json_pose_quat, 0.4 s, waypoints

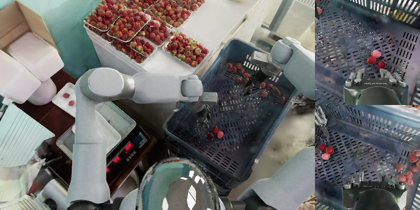R 541 -359 251, 4 20 -98, 96 -27 -2, 43. L 405 -189 197, -8 -39 -92, -98 21 0, 43. Camera -30 22 1277, 44 2 -90, 0 -100 -2
{"right": {"position": [0.541, -0.359, 0.251], "rotation": [0.067, -0.795, -0.598, -0.076], "gripper": 0.043}, "left": {"position": [0.405, -0.189, 0.197], "rotation": [0.158, 0.616, -0.761, 0.128], "gripper": 0.043}}

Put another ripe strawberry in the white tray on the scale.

{"right": {"gripper": 0.044}, "left": {"position": [0.397, -0.226, 0.149], "rotation": [0.165, 0.612, -0.762, 0.130], "gripper": 0.044}}
